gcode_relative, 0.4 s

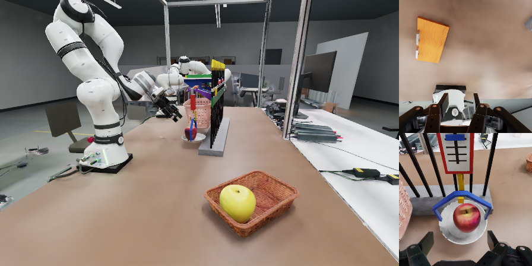R 276 -233 173, 71 -4 -70, -5 -100 0, 88. L 364 613 196, -60 -39 -70, 41 -90 15, 46. Camera 556 -1301 454, -14 94 -32, 99 14 0

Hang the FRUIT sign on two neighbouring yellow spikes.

T1 G91 G1 X0.0 Y0.0 Z0.0 A0.0 B0.0 C0.0 S87.8
T2 G91 G1 X-2.1 Y26.1 Z-34.1 A4.5 B-4.0 C-7.8 S45.7
